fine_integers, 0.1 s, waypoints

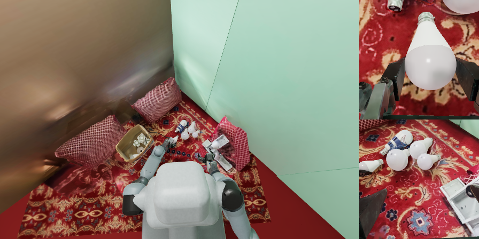R 294 -207 224, 79 14 -60, 17 -99 -2, 101. L 453 43 32, 49 -41 -77, -64 -77 0, 54. Camera 42 2 1484, 40 -2 -91, -6 -100 -1
29390,-20703,22406,-27182,-2137,-13662,10140,45328,4287,3229,25917,-9331,9354,5423

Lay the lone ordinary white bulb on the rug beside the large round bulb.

29390,-20703,22406,-27182,-2137,-13662,10140,45503,4030,2560,25926,-9260,9371,1358
